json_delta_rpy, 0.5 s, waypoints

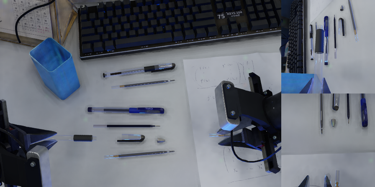R 308 -105 52, -4 71 -70, 100 3 -2, 18. L 288 187 97, 55 -69 -47, -63 2 -78, 10. Camera -5 0 715, 52 5 -85, 1 -100 -6

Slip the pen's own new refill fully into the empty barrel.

{"right": {"position": {"x": -6.8, "y": 89.8, "z": 0.4}, "rotation": {"roll": -3.2, "pitch": -1.1, "yaw": 2.7}, "grip": 0.21}, "left": {"position": {"x": 0.3, "y": 1.0, "z": 0.4}, "rotation": {"roll": 0.0, "pitch": 0.0, "yaw": 0.1}, "grip": 0.00}}
